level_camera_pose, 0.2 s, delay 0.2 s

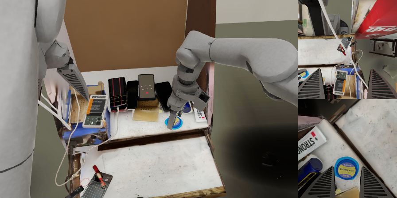R 85 834 669, -11 99 7, -52 0 -85, 68. L -242 503 481, 3 100 -2, -99 3 -10, 119. Camera 906, -2 73 69, 100 2 0
R521708417489599507448500415068 L440626370503600498401503490119

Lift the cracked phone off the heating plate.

R518696412490599506458501409095
